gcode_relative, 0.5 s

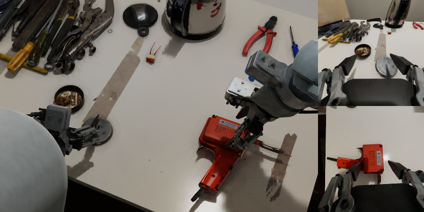R 547 -152 53, 5 39 -92, 99 -13 0, 79. L 511 176 47, 89 5 -44, 6 -100 0, 93. Camera -17 -152 952, 54 15 -83, 27 -96 0

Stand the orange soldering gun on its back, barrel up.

T1 G91 G1 X-0.9 Y-2.2 Z-0.3 A11.1 B-1.3 C0.0 S78.9
T2 G91 G1 X9.0 Y25.3 Z-0.6 A0.3 B-0.4 C1.0 S93.2
